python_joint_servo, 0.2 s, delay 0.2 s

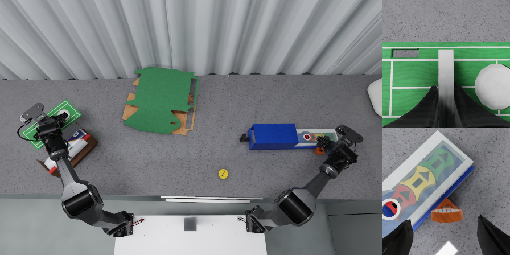R joints -48 92 -83 4 55 -4, 275 -609 126, 35 -36 -87, -71 -70 0, 61. L joints 28 99 -99 16 54 -22, 392 570 182, 45 50 -74, 72 -69 -3, 12. Camera -1 -4 1056, 38 -1 -92, -3 -100 0
right.servo_j([-0.839, 1.602, -1.447, 0.076, 0.969, -0.061])
right.gripper.move(0.061)
left.servo_j([0.489, 1.724, -1.724, 0.283, 0.947, -0.384])
left.gripper.move(0.012)

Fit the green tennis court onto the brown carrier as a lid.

right.gripper.move(0.060)
left.servo_j([0.520, 1.496, -1.407, 0.354, 0.793, -0.463])
left.gripper.move(0.000)
